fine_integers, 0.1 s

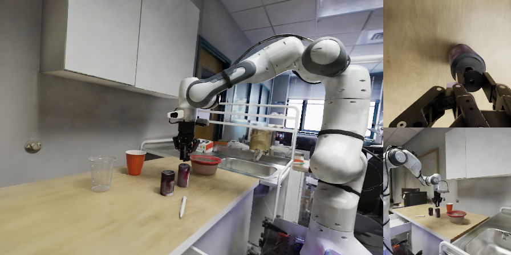R 541 67 278, -2 -2 -100, -100 5 2, 30. Camera 85 741 464, 54 -84 -6, -83 -54 9
54116,6688,27820,21427,-22547,0,3020

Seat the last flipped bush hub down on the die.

54054,6209,26693,21695,-22482,169,4
